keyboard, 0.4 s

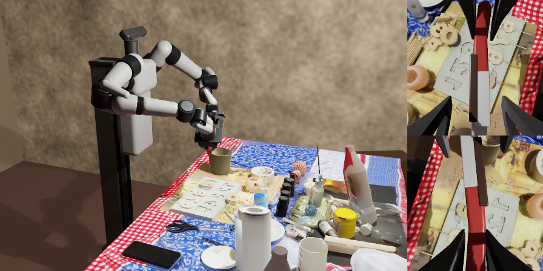R 25 630 1581, 7 82 56, 99 -1 -12, 20. L 36 613 1674, -1 77 -64, -100 1 3, 51. Camera 832, 0 34 94, 100 0 0

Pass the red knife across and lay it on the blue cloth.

R> f1 s2 x20 L> a3 f1 s3 x51
